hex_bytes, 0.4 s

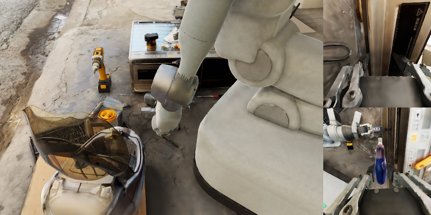R 118 578 1002, -7 100 0, -5 0 100, 32. L -8 729 1026, -4 9 100, -1 -100 9, 68. Camera 795, 0 65 76, 100 0 0

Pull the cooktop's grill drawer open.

800800800800800800FFF7FC7DA640800800800615
